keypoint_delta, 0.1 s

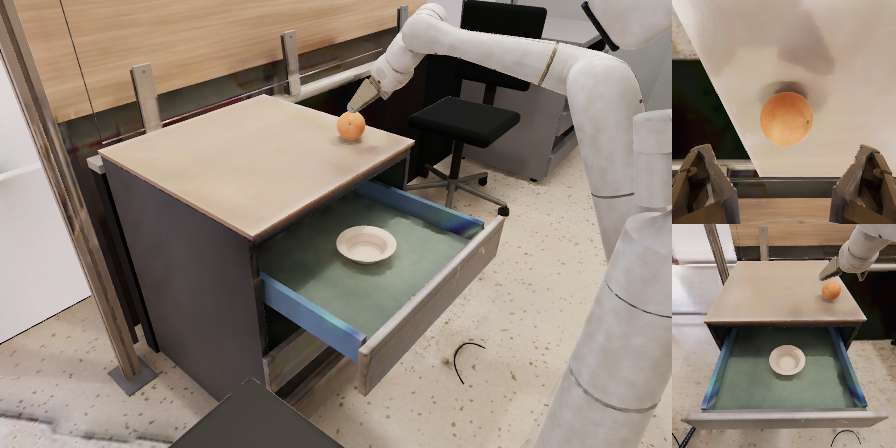R 89 426 1215, -44 82 37, -65 0 -76, 130. Camera 1313, 0 56 83, 100 0 0

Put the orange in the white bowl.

R489520508502501504497500496
